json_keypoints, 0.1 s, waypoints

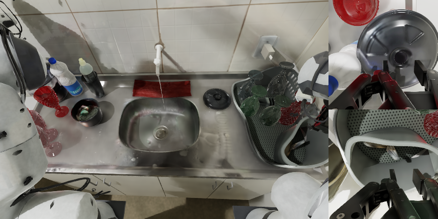R 315 -475 347, -3 -12 -99, 82 -58 5, 31. L 601 700 386, 2 1 -100, 9 100 1, 43. Camera 2 -1 914, 55 8 -83, 4 -100 -7
{"right": {"points": [318.0, -460.6, 465.7, 294.0, -459.9, 345.4, 335.8, -489.4, 347.8]}, "left": {"points": [598.7, 698.9, 505.6, 603.9, 731.1, 385.9, 598.4, 668.2, 385.4]}}

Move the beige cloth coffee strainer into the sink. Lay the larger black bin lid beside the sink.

{"right": {"points": [319.1, -467.3, 457.3, 293.9, -465.2, 337.1, 335.9, -496.2, 339.1]}, "left": {"points": [607.8, 703.9, 500.4, 612.3, 736.2, 380.6, 606.9, 672.6, 380.2]}}
